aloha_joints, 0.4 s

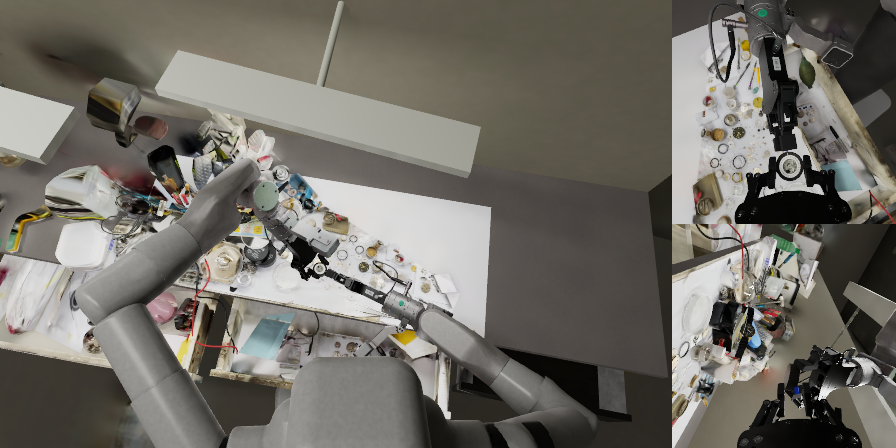R joints 8 42 -46 -109 -77 -11 -13, 372 24 177, 48 88 0, -30 16 94, 21. L joints -104 33 116 -79 -50 -3 -75, 388 58 189, -34 -46 -82, -81 59 0, 33. Camera 44 35 1190, 41 -2 -91, -4 -100 0
[-1.817, 0.577, 2.022, -1.384, -0.879, -0.057, -1.303, 0.47, 0.136, 0.725, -0.794, -1.902, -1.351, -0.194, -0.233, 0.30]

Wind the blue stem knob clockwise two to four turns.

[-1.817, 0.577, 2.022, -1.384, -0.879, -0.057, -1.303, 0.32, 0.229, 0.778, -0.913, -1.909, -2.156, 0.114, -0.256, 0.30]
